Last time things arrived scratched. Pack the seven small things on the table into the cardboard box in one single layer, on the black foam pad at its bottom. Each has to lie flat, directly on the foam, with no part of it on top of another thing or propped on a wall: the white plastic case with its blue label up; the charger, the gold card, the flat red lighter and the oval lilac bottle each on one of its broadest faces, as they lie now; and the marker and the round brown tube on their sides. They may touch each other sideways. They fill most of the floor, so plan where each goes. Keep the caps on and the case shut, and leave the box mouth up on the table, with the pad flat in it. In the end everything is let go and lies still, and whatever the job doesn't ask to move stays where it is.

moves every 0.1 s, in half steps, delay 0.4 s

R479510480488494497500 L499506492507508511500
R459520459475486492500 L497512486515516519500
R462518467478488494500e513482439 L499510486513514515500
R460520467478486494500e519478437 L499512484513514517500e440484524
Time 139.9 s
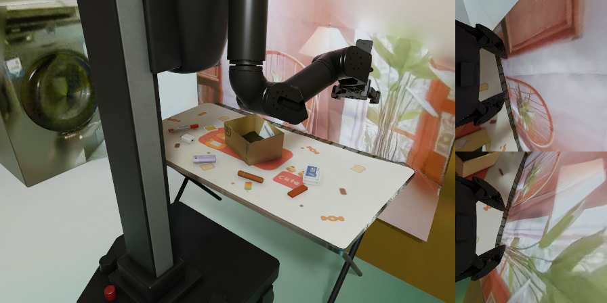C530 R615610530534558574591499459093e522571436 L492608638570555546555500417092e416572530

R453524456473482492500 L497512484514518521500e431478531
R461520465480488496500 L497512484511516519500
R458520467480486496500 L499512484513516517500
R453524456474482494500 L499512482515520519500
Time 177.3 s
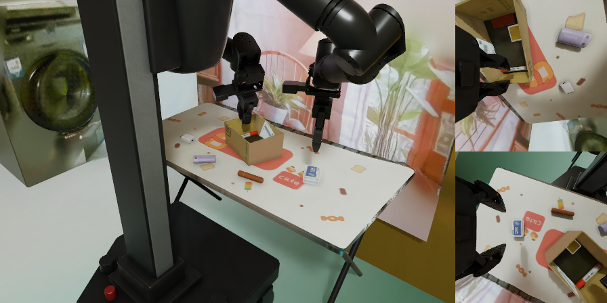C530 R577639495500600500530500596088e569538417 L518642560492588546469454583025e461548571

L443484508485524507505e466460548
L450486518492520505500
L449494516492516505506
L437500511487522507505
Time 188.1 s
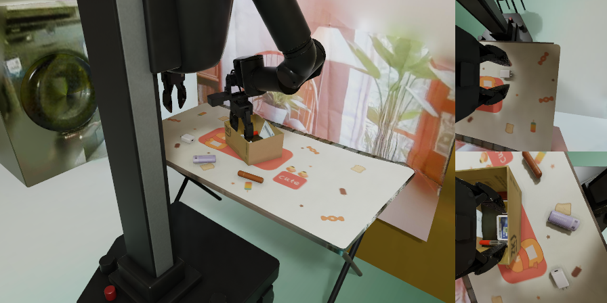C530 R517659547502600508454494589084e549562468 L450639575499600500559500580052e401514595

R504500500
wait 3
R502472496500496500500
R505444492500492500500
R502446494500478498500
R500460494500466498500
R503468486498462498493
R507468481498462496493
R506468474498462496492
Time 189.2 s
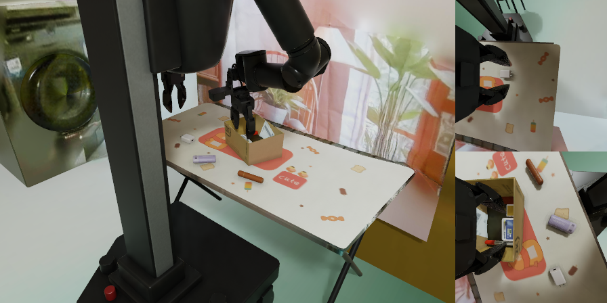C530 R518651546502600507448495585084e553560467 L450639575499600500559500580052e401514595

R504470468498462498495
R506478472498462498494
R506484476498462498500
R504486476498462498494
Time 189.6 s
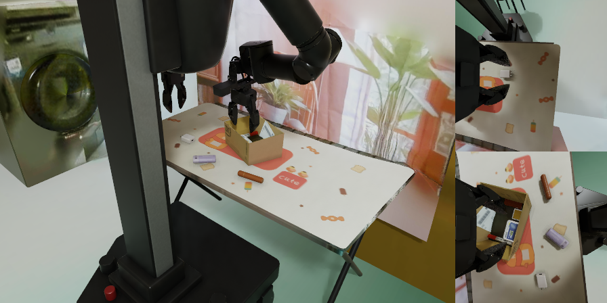C530 R519644541502600507426497567078e560556468 L450639575499600500559500580052e401514595

R504488474498462498500
R504490470498462498495
R507490466498462498500
R507492464498462498494
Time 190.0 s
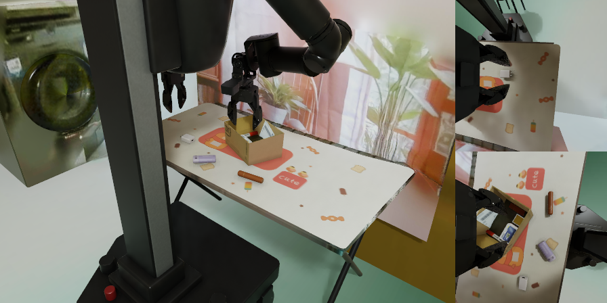C530 R520640536502600506410499544072e565551468 L450639575499600500559500580052e401514595

R507494462498462498500
R507494458498462498494
R509494457498462498500
R509496455498462498494
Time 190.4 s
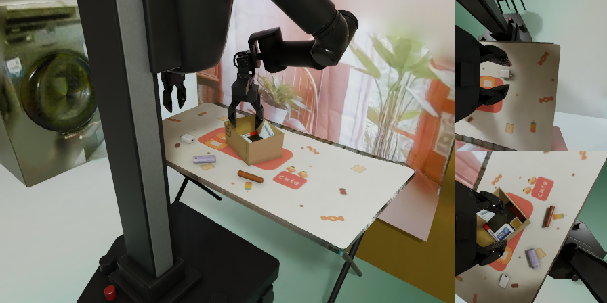C530 R520638529501600505402500518067e570546469 L450639575499600500559500580052e401514595

R508498450498462498500
R508498444498462498494
R509498440498462498500
R509500436498462500495e510494471
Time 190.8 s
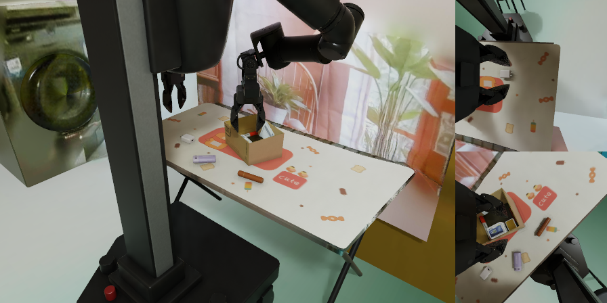C530 R522637520501600504401501490061e573543468 L450639575499600500559500580052e401514595

R507500434498462500500e510494469
R505502438498464500494
R502502442498462500495
R505500456498466500494 L517518483
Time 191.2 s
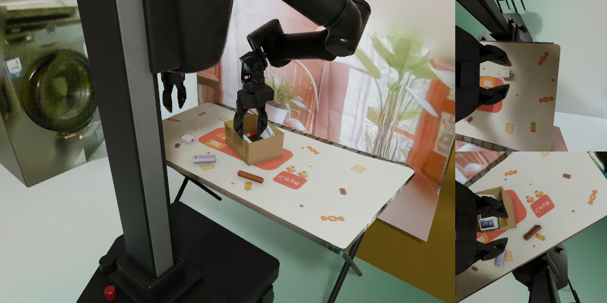C530 R524637508501600503407502462055e576540464 L450639575499600500559500580052e401514595

R502500468498472500500e513476511 L534538469
R504500476498474500500e515472517 L541546461
R506502478498472498500 L543544461
R503502484500474498500 L541538463
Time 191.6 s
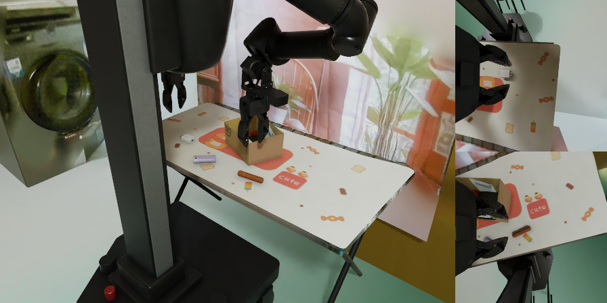C530 R525637498500600502418501442050e578538460 L450639575500600500559500581052e403515595

R499502486500480500500 L534532469
R501500488498484500500e510472527 L526526476
R501500492498490500500e510472531 L513514487
R504500498500490498494 L504516494
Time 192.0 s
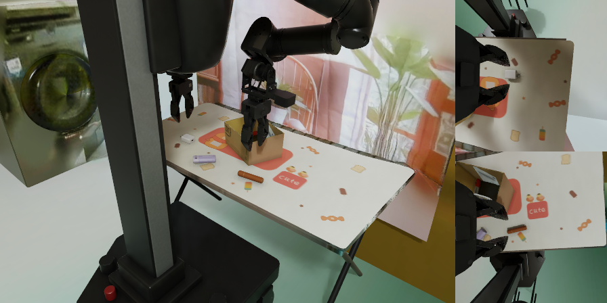C530 R526638493500600501432501427047e580534463 L460649566500600500559500580052e415524595

R502502496500488500494 L500522498
R498502496500488500495 L500524496
R500502498500490500500e502482526 L498520498
R498502498498490500500e502480528 L498518498
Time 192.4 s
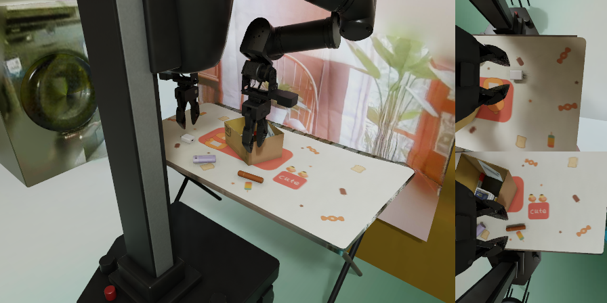C530 R526638492500600501438501421046e581530466 L464653563500600500559500580052e420529594

R506502498498490498500 L500516498
R502502498500492500500 L500516496
R502502496500492500500 L498516496
R500502496500494500500 L498510496
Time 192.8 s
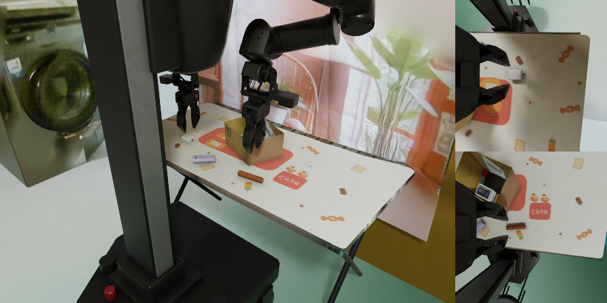C530 R525638491499600500444500417041e582528469 L464657563500600500559500580052e422531593

Re499492514 L498504498
Re499492514
hold
hold
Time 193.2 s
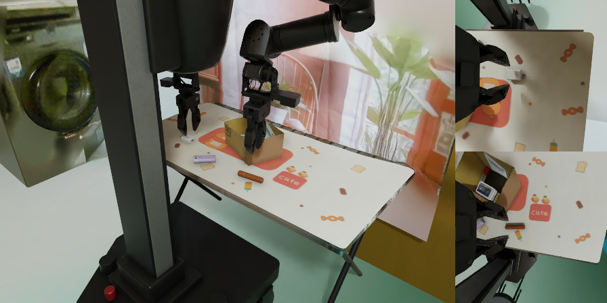C530 R526639491500600500448500415041e582526471 L464659563500600500559500580052e423533593

hold
hold
hold
hold
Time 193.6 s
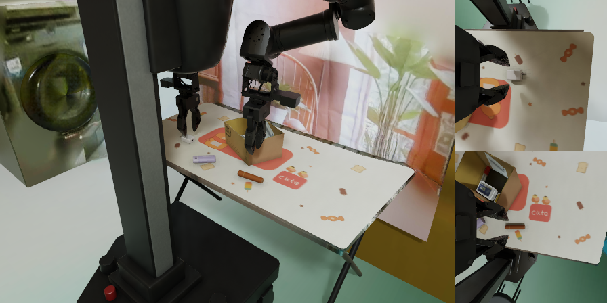C530 R526639491499600500448500414041e582525472 L464659563500600500559500580052e423533593

L489520507
L479538514
L477534510
L488520503
L500508498500500500474
L498504500500500500474
L500502500500500500480
L500500502500500500491
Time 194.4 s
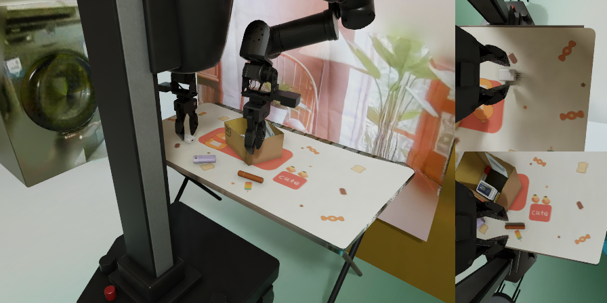C530 R526639491500600500448500414041e582525472 L462665564500600500559500580052e422534592

L500500502500500500491
L500500502500500500491
L498478500
L500454500500496500490
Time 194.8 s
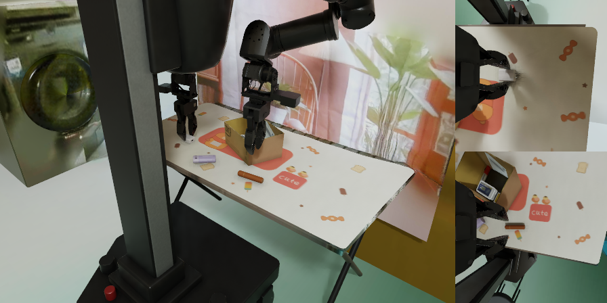C530 R526639491500600500448500414041e582525472 L462666564500600500559500580036e422534592

L520434500500482498490
L542424499502468496490
L568424497502466494490
L583428494500466494490
L589430495500466496490
L589434497500466496490
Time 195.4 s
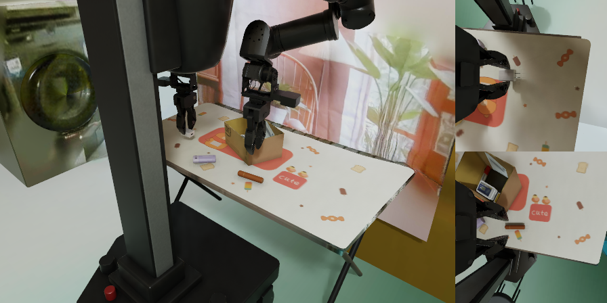C530 R526639491500600500448500414041e582525472 L464654564499600501548500587036e421532593

L582448498500468494490
L574462500500472496490
L558472496500478498490
L564478497500478498490
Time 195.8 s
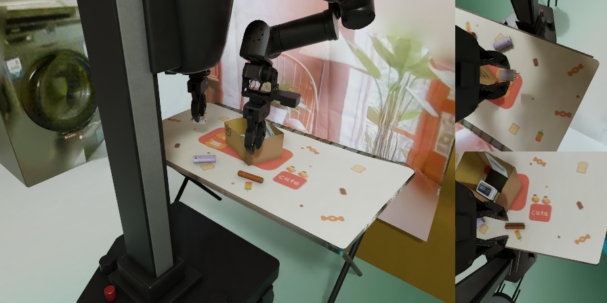C530 R526639491500600500448500414041e582525472 L480640562501600501524499597035e425533593

L571482495500474498490
L566484497500476496490
L565490495500478496490
L569494495500476498490
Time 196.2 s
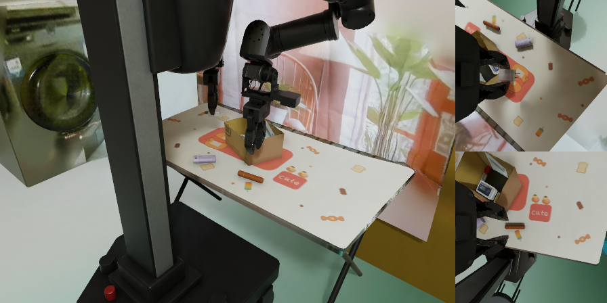C530 R526639491500600500448500414041e582525472 L492634561502600501506499600035e432535592

L569496493498478498490
L569498495498480498490
L573498495500478498490
L573496493500480498490
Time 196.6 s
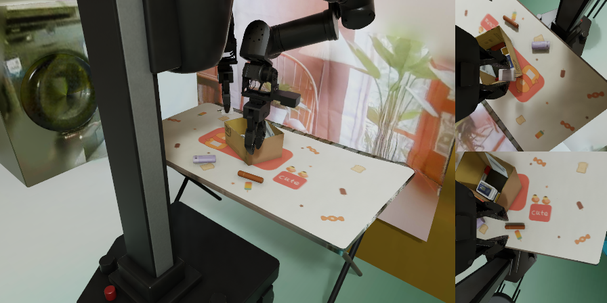C530 R526639491500600500448500414041e582525472 L506632560503600502488498599035e440536590

L565498493498482498490
L554500496498482498490
L544500497500484498490
L537500495500488498490
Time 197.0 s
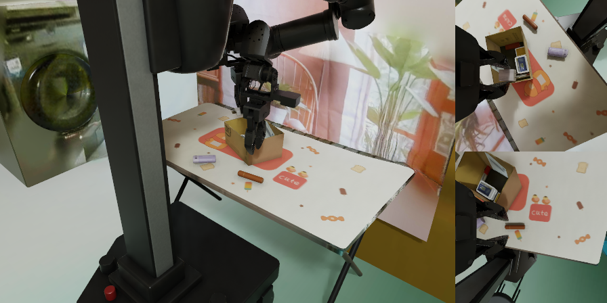C530 R526639491500600500448500414041e582525472 L518632559504600502474499597035e449538586

L525500494498492500490
L512506497498494500490
L506512498500494500490
L504514496
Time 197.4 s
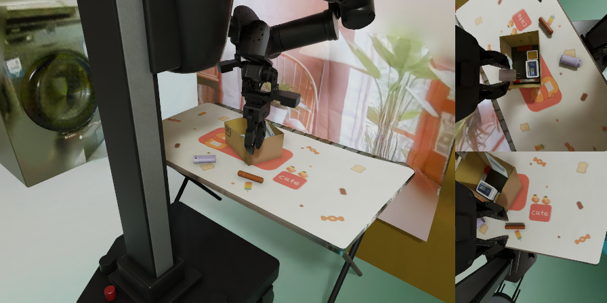C530 R526639491500600500448500414041e582525472 L529633559505600503463499593035e456539583

L504514496500496498490
L502514498
L500514496498498500490
L500508498
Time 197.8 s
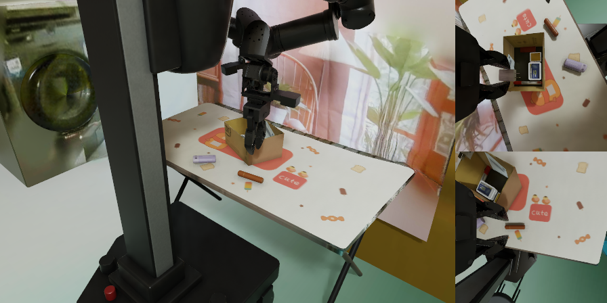C530 R526639491500600500448500414041e582525472 L531635558505600503458500591035e458540581

L502504498
L502500498
hold
hold
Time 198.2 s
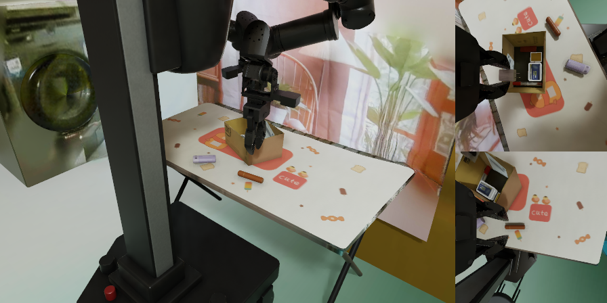C530 R526639491500600500448500414041e582525472 L532638558506600503456500590036e458541580

hold
L500528500
L502558502
L496548502
L496548502
L502556504
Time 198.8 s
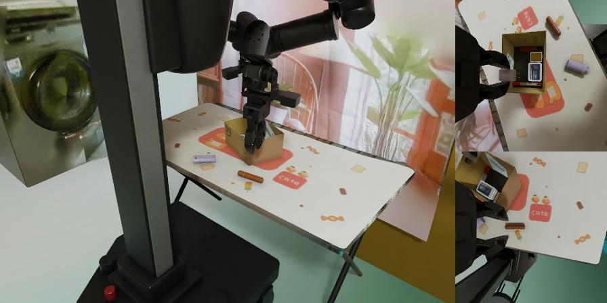C530 R526639491500600500448500414041e582525472 L533639558507600502456501590036e459542579

L496546502
L500538502
L504538502
L498534504
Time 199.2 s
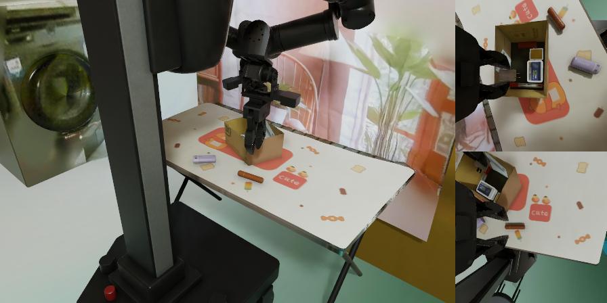C530 R526639491500600500448500414041e582525472 L532651559506600502456501590036e462544576

L498526502
L500520502
L500512500500500500514
L500504500500500500506
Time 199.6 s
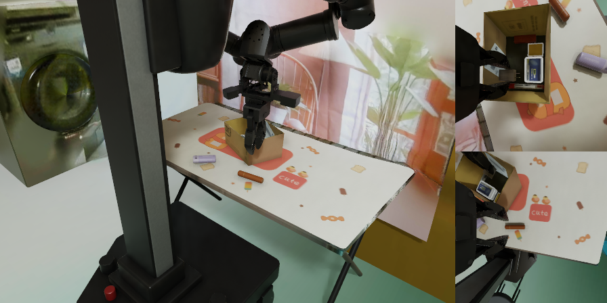C530 R526639491500600500448500414041e582525472 L533657559506600502456501590036e464545572

hold
hold
hold
hold
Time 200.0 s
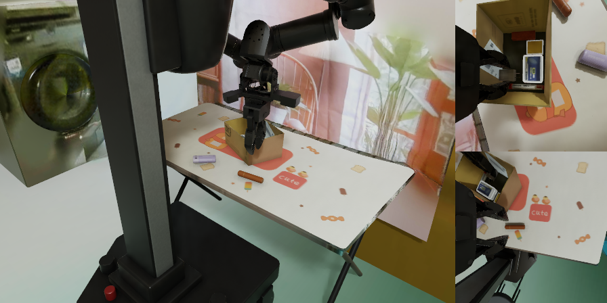C530 R526639491500600500448500414041e582525472 L533661559506600502456501590042e466546570

L500484502
L500468502
L502474500
L502490500
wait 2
